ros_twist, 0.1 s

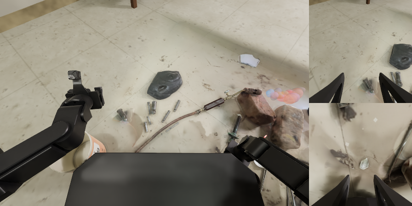R 313 -327 52, -12 13 -99, -71 -70 -1, 40. L 520 269 329, 86 7 -50, 9 -100 1, 58. Base. Camera 219 27 765, 49 1 -87, 1 -100 -1

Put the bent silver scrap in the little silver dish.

right_twist: {linear: {x: -0.004, y: -0.007, z: -0.030}, angular: {x: 0.00, y: 0.00, z: 0.00}}
right_gripper: {position: 0.041}
left_twist: {linear: {x: 0.000, y: 0.000, z: 0.000}, angular: {x: 0.00, y: 0.00, z: 0.00}}
left_gripper: {position: 0.059}
cmd_vel: {linear: {x: 0.000, y: 0.000}, angular: {z: 0.00}}
